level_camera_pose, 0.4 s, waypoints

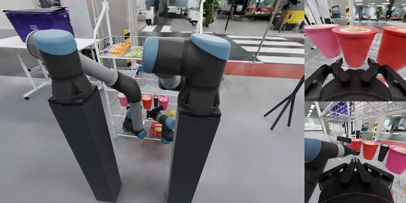R -32 757 949, -57 26 78, 81 0 59, 1. L -172 832 1130, -3 40 91, 100 0 3, 85. Camera 323, 0 57 82, 100 0 0
R492689487443526578581500559001 L457708532497540591600500503085

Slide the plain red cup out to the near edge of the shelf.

R492689487443526578581500559000 L457709539497540591600500503085
